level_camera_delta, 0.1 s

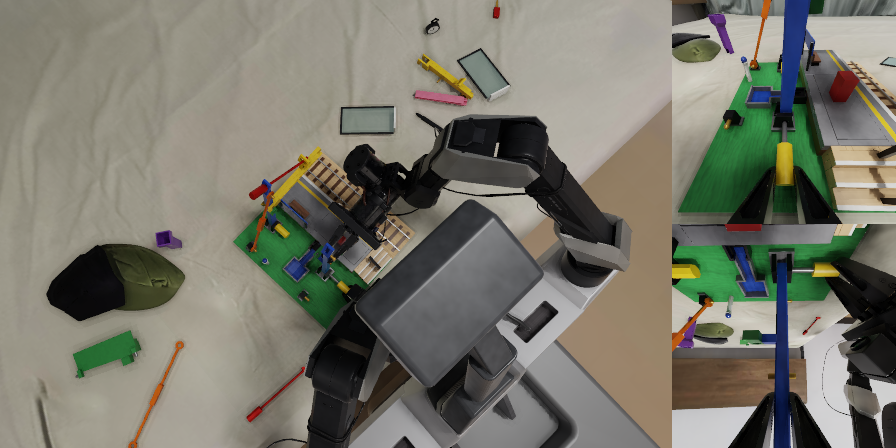R -12 886 128, -65 28 -70, 73 0 -68, 12. L 29 1029 67, -46 77 43, 68 -1 74, 15. Camera 1060, 0 98 21, 100 0 0

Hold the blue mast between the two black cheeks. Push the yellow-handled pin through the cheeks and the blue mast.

R499500498500500499488 L496499504500500500485
